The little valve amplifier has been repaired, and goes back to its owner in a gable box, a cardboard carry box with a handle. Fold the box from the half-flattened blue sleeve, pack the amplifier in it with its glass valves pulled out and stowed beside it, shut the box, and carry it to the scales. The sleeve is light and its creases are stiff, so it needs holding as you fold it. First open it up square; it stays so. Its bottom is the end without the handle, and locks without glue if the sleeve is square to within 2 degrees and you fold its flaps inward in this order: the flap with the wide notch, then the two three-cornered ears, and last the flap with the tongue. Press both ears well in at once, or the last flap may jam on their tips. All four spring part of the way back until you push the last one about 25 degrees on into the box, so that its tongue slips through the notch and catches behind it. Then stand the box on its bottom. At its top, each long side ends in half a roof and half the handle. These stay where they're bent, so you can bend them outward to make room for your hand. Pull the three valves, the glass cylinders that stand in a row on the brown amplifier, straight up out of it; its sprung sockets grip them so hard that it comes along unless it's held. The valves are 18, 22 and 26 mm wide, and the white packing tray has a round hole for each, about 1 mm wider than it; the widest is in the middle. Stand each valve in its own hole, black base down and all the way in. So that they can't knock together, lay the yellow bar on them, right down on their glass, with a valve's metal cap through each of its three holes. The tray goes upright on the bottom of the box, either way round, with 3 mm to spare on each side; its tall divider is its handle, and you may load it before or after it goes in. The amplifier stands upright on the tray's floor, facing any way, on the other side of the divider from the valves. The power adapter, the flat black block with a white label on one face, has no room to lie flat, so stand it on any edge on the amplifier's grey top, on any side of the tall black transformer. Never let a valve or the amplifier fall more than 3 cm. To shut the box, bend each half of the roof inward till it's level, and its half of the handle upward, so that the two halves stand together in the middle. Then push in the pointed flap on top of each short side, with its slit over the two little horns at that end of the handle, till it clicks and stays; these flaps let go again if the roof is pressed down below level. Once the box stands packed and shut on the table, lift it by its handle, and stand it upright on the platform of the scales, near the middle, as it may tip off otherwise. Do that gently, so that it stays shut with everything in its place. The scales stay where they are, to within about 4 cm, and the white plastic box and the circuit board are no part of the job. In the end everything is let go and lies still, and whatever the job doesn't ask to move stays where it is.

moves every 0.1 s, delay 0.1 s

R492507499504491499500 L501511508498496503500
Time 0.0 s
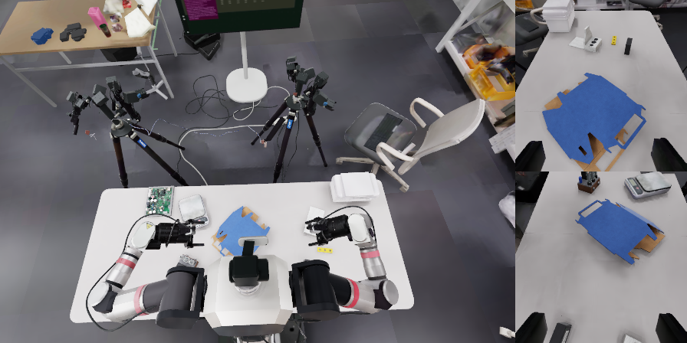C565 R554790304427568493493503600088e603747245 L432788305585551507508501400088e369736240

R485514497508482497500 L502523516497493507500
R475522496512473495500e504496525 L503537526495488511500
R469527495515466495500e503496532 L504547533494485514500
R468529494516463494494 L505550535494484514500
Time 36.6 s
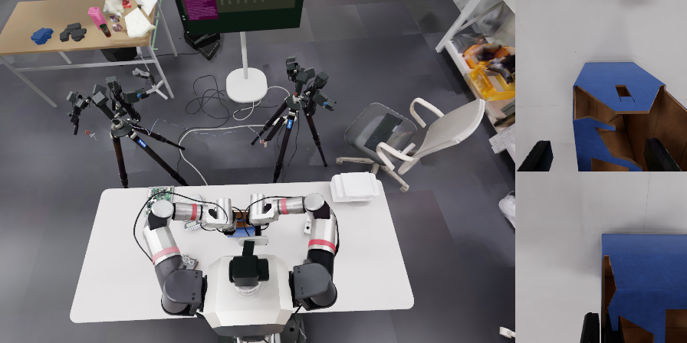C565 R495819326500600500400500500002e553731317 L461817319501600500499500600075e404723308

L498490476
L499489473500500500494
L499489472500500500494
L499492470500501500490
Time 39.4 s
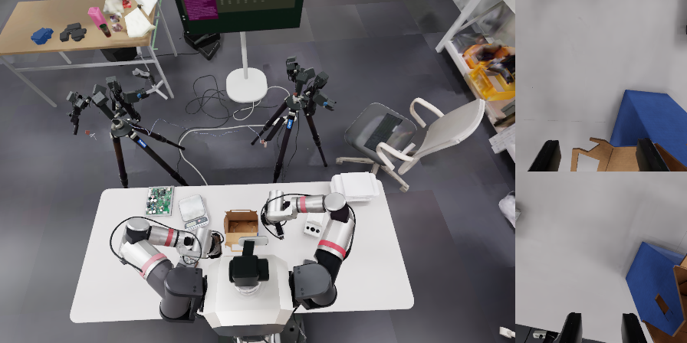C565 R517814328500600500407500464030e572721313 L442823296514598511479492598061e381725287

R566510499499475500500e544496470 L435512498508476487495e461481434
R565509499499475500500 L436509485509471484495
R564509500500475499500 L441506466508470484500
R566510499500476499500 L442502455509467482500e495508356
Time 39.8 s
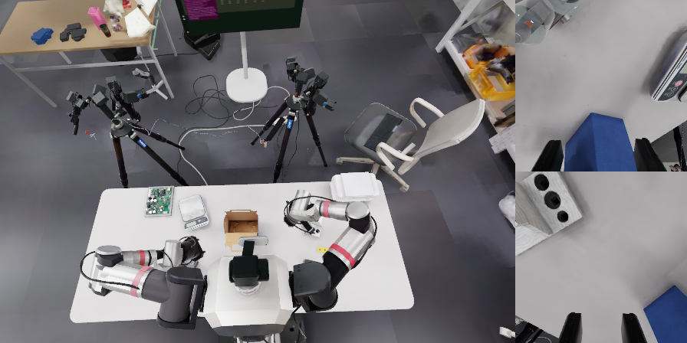C565 R544817329500600500428500430030e589717302 L420827295526592529447488584057e367719261

R565510499499476500500 L430500445512458479500e514508333
R565509499499476499500 L402498434514449478500e533501324
R551507499500482499500e514500481 L382503429515449483500e541497340
R538506498500488500500e510503485 L369509423514453489500e545496369
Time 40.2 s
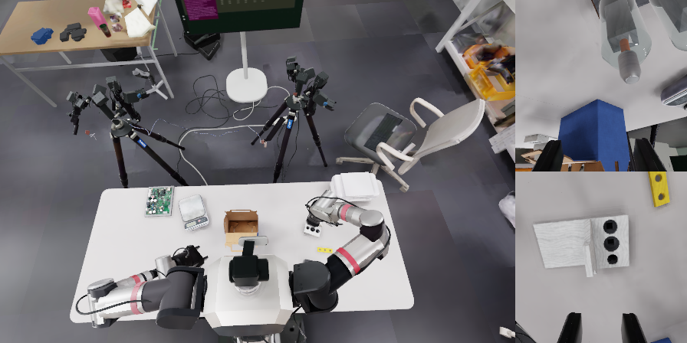C565 R570821331500600500459500409030e598714293 L421830287542580543428501569057e368728234

R518503499500494500500 L381513426511465496500e538499413
R506501500 L420517440508481500500e525509460
L472511475503494501500
L498503501
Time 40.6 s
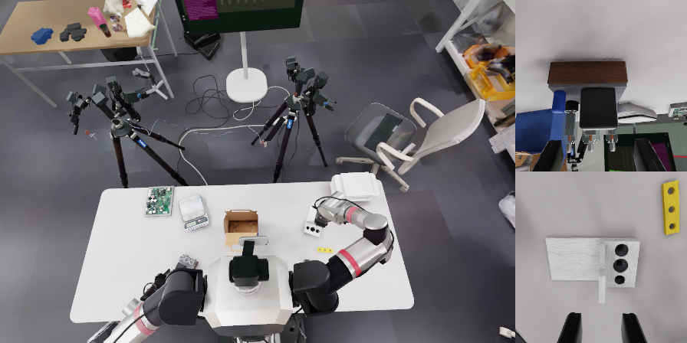C565 R577822331500600500466500406030e600715290 L389836264528570566408500540057e380730206

hold
hold
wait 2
L504507507
L508515513500501499500
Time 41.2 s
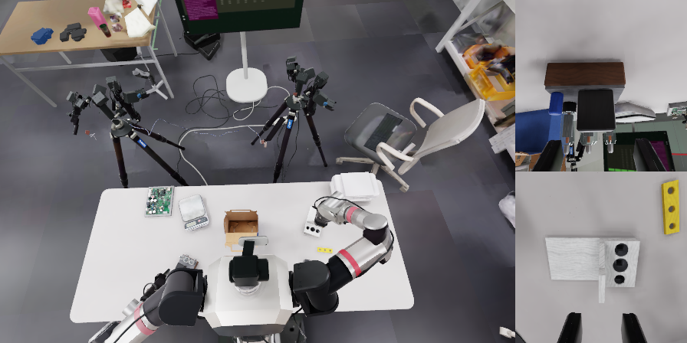C565 R577822331501600500466500406030e600715290 L389837265528570566408500539057e380732207

L509517514
L508516513
L507513511e496511515
L506510509e495508515
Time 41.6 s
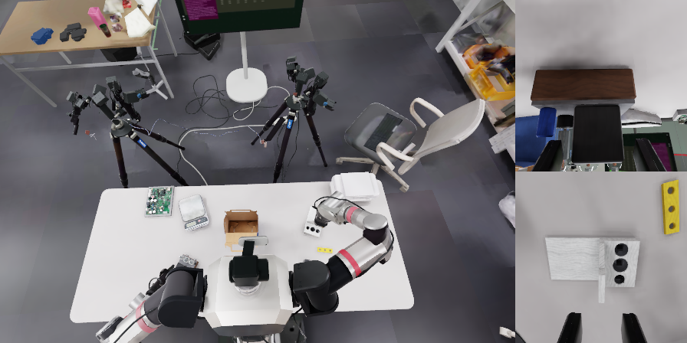C565 R576822331501600500466500406030e600715290 L392843271529569566408500540057e381738210

L503506504500501500460
L501502501500500500460
L500501499500500500460
L500501499500500500460
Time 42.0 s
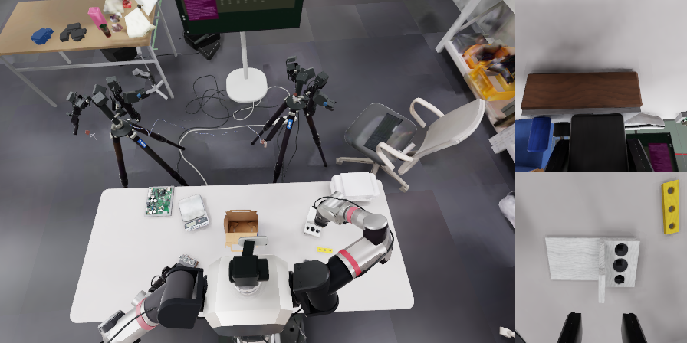C565 R576822331501600500466500406030e600715290 L393845273529569566408500540042e380740213

L500500499500500500460
L500500499500500500460
L500487500
L500473500
L505460504501503500490
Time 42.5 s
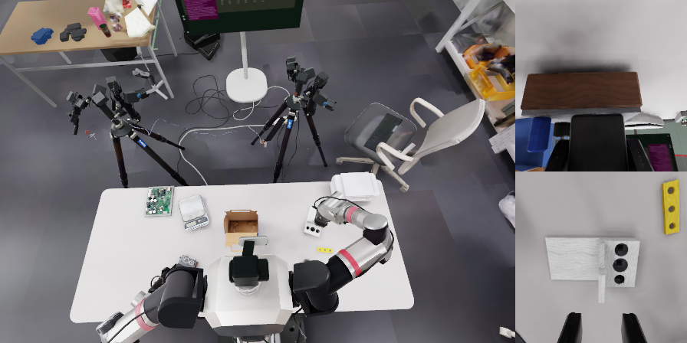C565 R576822331501600500466500406030e600715290 L393842272529569566408500540042e379736213

L510455506500506500490
L524454513500513500490e482458516
L536456519501519500490
L547460523501524498490
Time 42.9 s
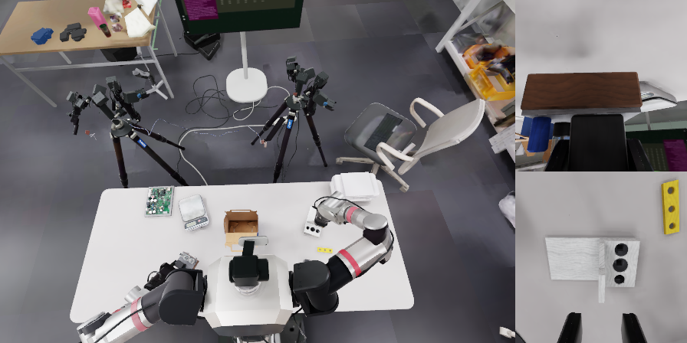C565 R576822331501600500466500406030e600715290 L399825276537570561415500552042e373721216

L550463524501527499490
L553465525501528499490
L555466524501527499490
L560473518501524499490
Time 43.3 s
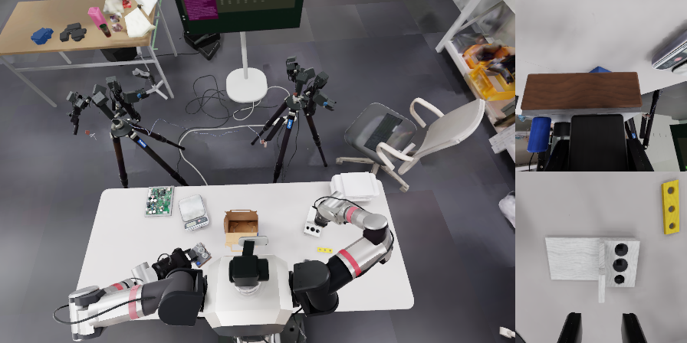C565 R576822331501600500466500406030e600715290 L419810286557570543440500580042e366710235

L564479513501521499490
L566487508501517499490
L570492505502515499490e507525546
L580494502502515499490e511537550
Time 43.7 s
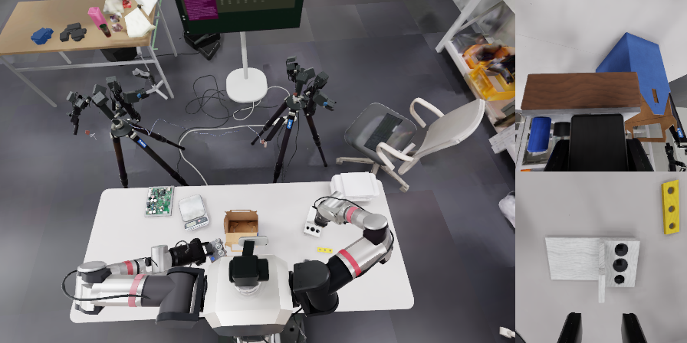C565 R576822331501600500466500406030e600715290 L440805291566570528460501592042e365711253

L587494500501517499490e518546555
L587494498501517499490e526550556
L577492497500513498490
L567496501500506499490
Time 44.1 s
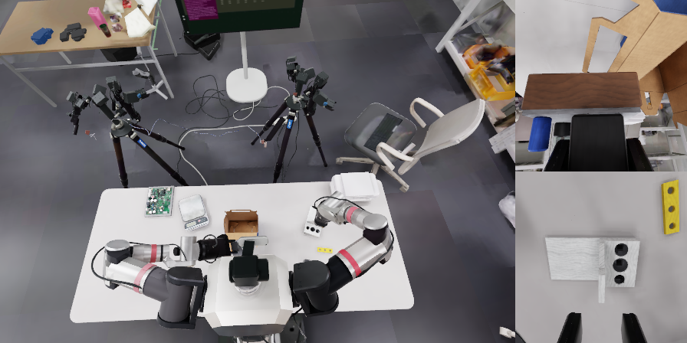C565 R576822331501600500466500406030e600715290 L472804292570570515479500598042e373729272

L568496503501502498490
L567496506501498498490
L567496506500495498490
L567495507501493498490e561549506
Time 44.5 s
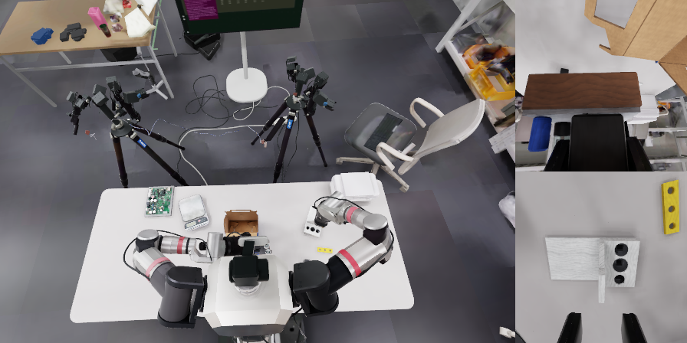C565 R576822331501600500466500406030e600715290 L498804294570570515479500598042e391749284

L566495507501493499490e565543500
L563497506500493499490
L561498506500493498490
L545510505500495498490
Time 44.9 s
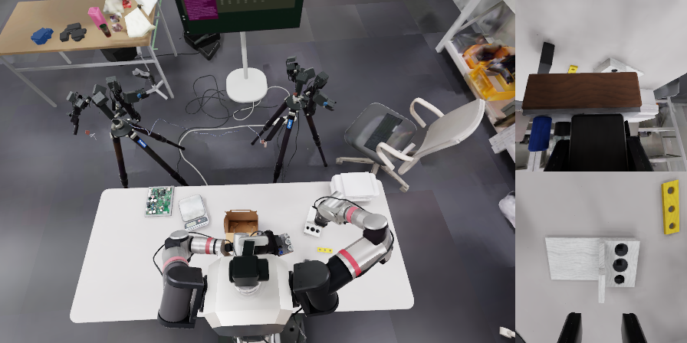C565 R576822331501600500466500406030e600715290 L525804298568570522469500595042e415765286

L529521504
L512538502
L505545500
L499551500
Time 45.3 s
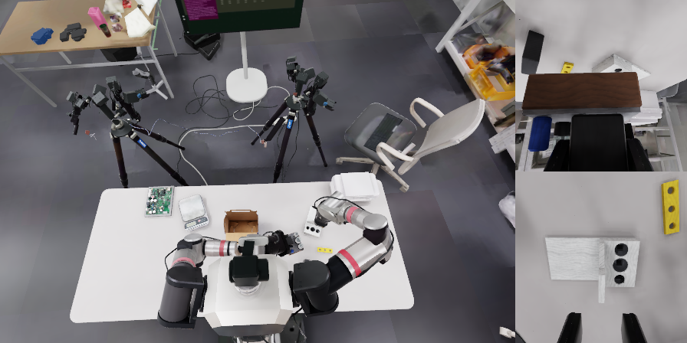C565 R576822331501600500466500406030e600715290 L535816300568569524466500594042e427770283

L500550500
R490499491500507500500 L501547499
R479499483500515500500 L501544499
R468499473499521500500 L501529499e510509482
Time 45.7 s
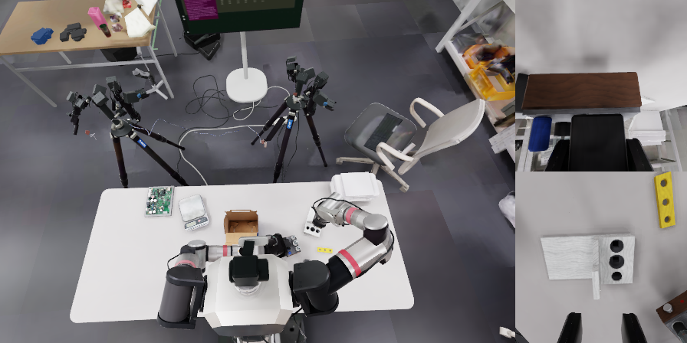C565 R573822328500600500458500409030e600715290 L535836300568569524466500594042e430774277

R476498481500515500500 L501511499e505507486
R472498478500516501500 L503505500
R480499484500514500500 L503502501
R471499477500516500500 L501504501
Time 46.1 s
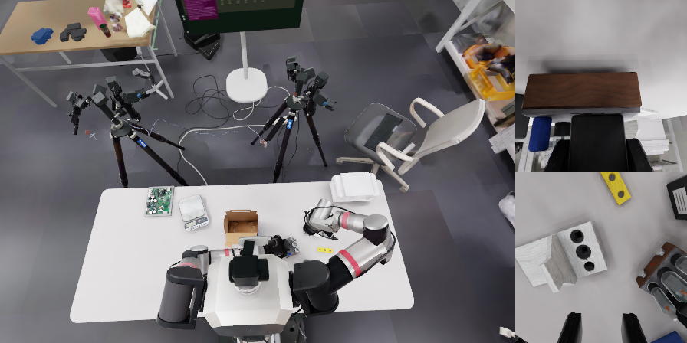C565 R563822319500600500436500423030e600715290 L535843299568569524466500594042e433776272

R479499484500514500500 L502501501
R467499475499518501500 L502504500e503504490
R463499472500526500500 L502502500e503505488
R455499467500525501500e492528505
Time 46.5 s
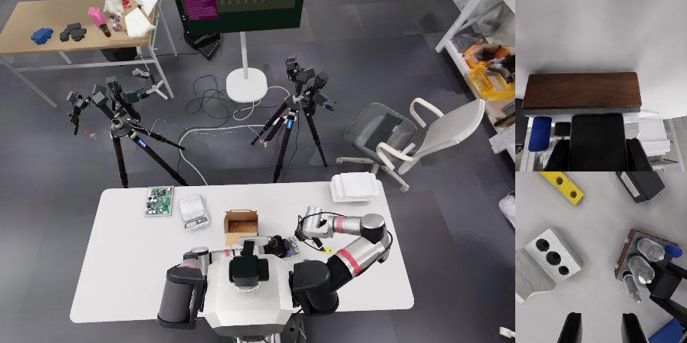C565 R552821310501600500417501445030e599719291 L535844299568569524467499594042e434776271

R473509484500518500500e492528503
R485518498500511501500
R499522510500505500500
R504523514
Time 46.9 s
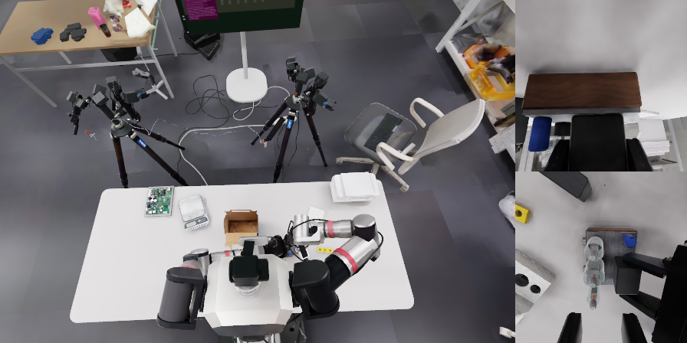C565 R542826304500600500406500465030e596728293 L535844299568569524467500594042e434777269

R506515509 Le501502493
R502505501 Le501502493
hold
hold
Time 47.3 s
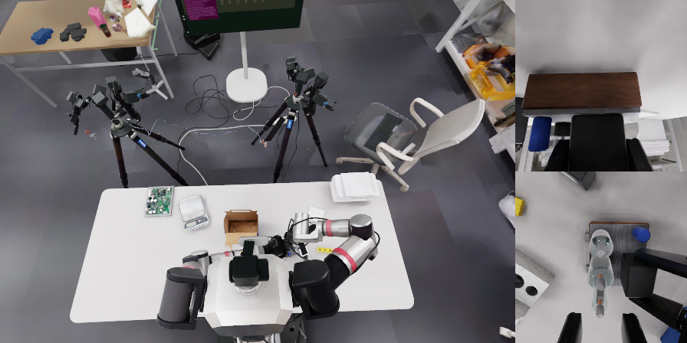C565 R543830307500600500406500466030e594731294 L535844300569569524466500594042e434777268

hold
hold
hold
hold
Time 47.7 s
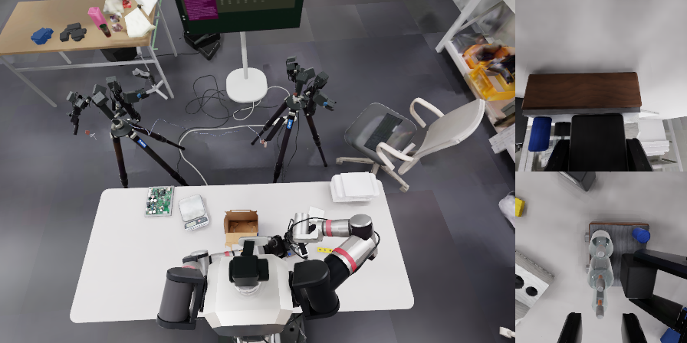C565 R543830307500600500406500466030e594731294 L535844300569569524467500594042e434777268

hold
hold
R501510502
R503521504
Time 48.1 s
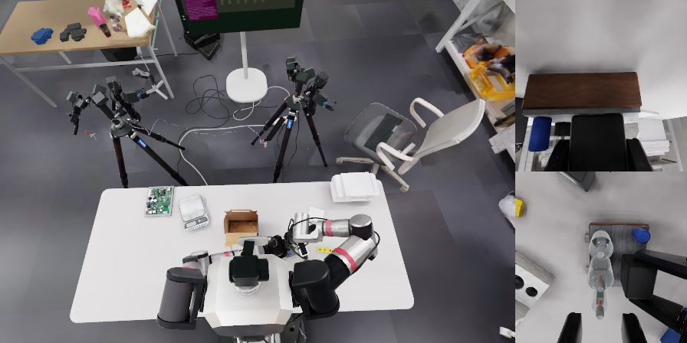C565 R543831307500600500406500466030e594732294 L535844300569569524466500594042e434777268

R503525501
R501524499
R500514499500500499470
R501504500500500499470
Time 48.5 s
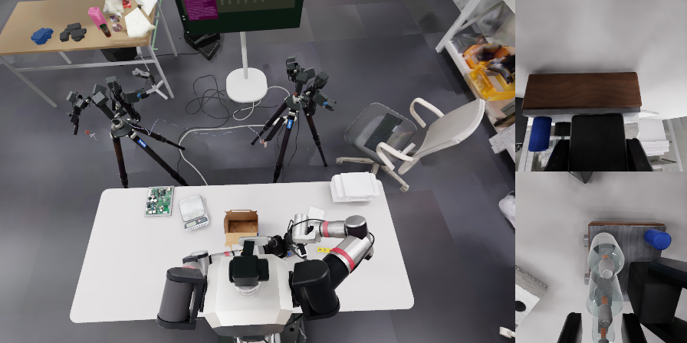C565 R543840308500600500406500466024e592736294 L535844300569569524466500594042e434777268

R501500500500500500483
R501500500500500500483
R501500500500501500483
R501494500
R501488500
R501481501
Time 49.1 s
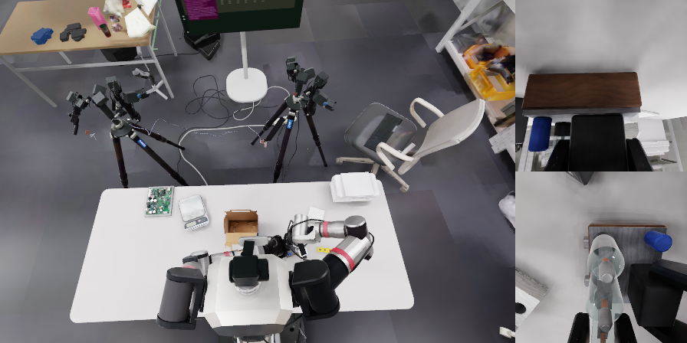C565 R543839308500600500406500466018e592736294 L535844300569569524466500594042e434777268

R502479503
R507465508501497500490
R512453511501494500490
R521457518501483500490
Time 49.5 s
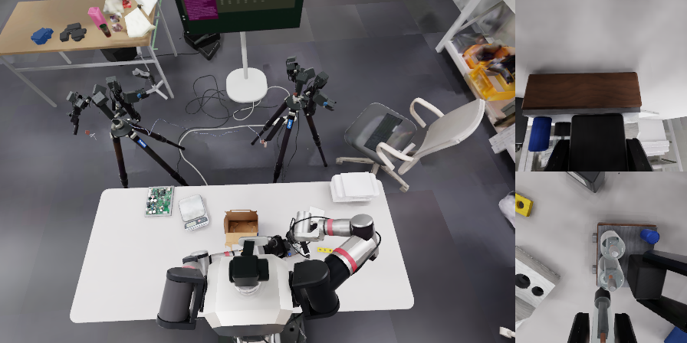C565 R546828309501600499407500463018e596728293 L535844300569569524466500594042e434777268

R527467522501473501490e514470486
R531482524501468501490e511480487
R532494523501465500490
R531500522501466500490
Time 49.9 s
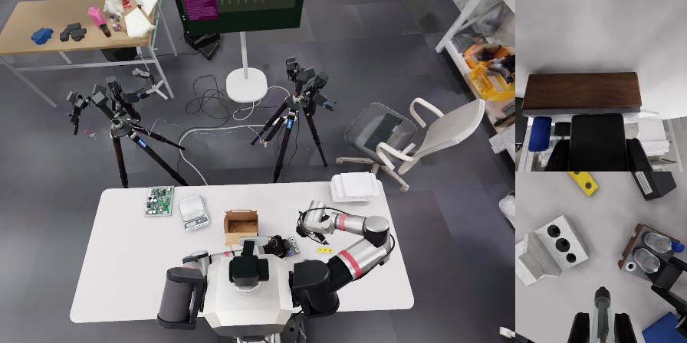C565 R557817317500600499431500428018e601717289 L535844300569569524466500594042e434777268

R528501520500469500490
R519514514500479499490
R511526509501489500490
R504538501500495500490
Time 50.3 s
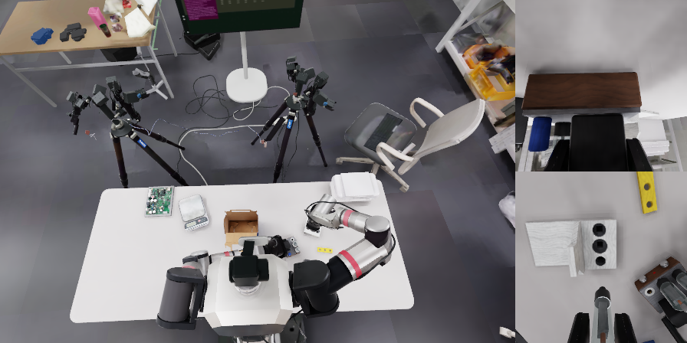C565 R566821325500600500464500407018e601717289 L535844300569569524466500594042e434777268

R502542499
R499538498
R500531499e493526500
R500517500e497516497
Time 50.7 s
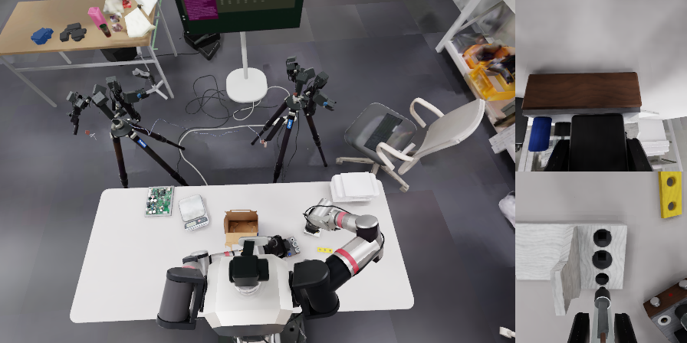C565 R567836325501600500466500406018e597726292 L535844300569569524466500594042e434777268

R500505499
hold
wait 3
R500503501500500501507
R501506501
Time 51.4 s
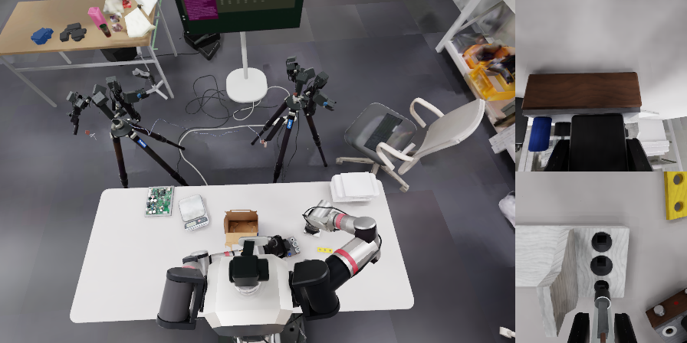C565 R567839325501600500466500406018e597730291 L535844300569569524466500594042e434777268

R501508500
R499509500
R499510499
R500511499
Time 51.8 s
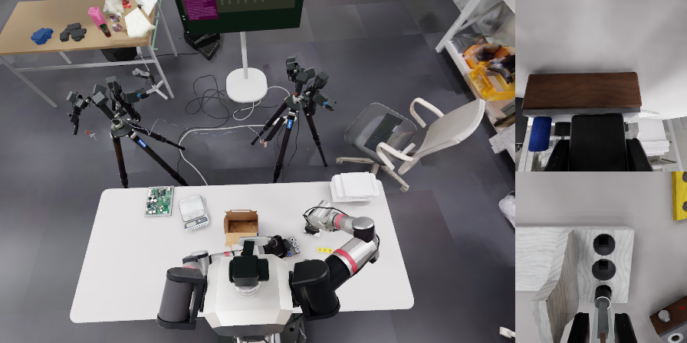C565 R567842325500600500466500406018e596732292 L535844300569569524466500594042e434777268

R500507499
R499502499
hold
hold
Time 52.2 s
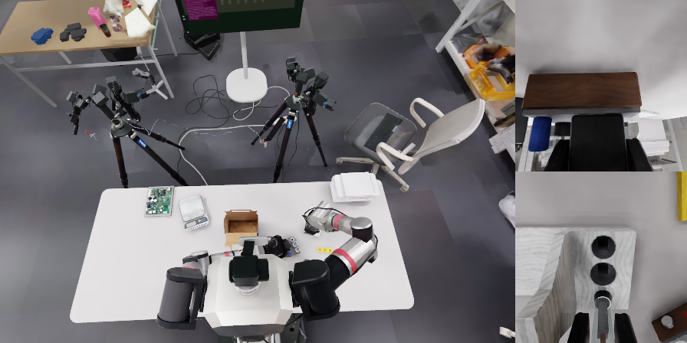C565 R567844325500600500466500406018e595734292 L535844300569569524466500594042e434777268

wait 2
R500504500
R500507500
R500505499500500500514
R500502499500500500507
hold
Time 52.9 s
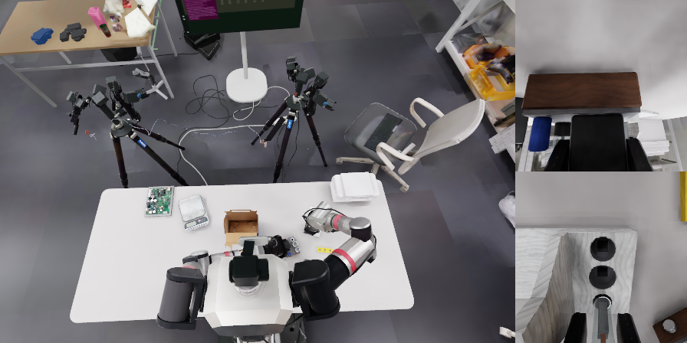C565 R567846325500600500466500406025e594735292 L535844300569569524466500594042e434777268

hold
hold
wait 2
R500486500
R500472500
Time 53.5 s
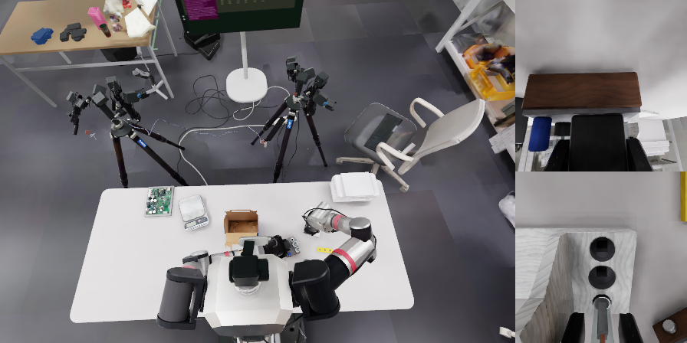C565 R567845325500600500466500406025e595733292 L535844300569569524466500594042e434777268

R500460503501501500500
R498456501501503500500
R491468493500513500500
R483483486500523500500
